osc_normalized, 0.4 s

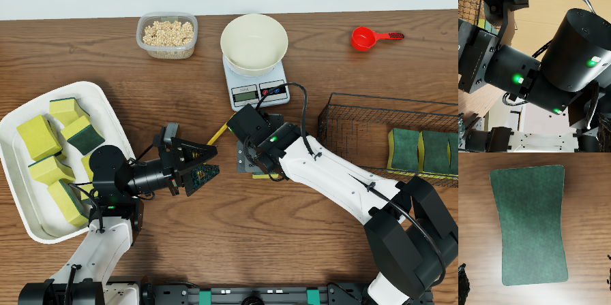R 309 -31 87, 32 -2 -95, 0 -100 1, 90. L 253 85 224, 25 -97 -4, 9 -2 100, 82. Camera 17 26 915, 34 3 -94, -1 -100 -4

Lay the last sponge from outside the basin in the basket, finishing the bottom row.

[0.112, 0.029, -0.303, 0.000, -0.014, 0.019, -0.96, 0.000, 0.000, 0.000, 0.000, 0.000, 0.000, -0.78]
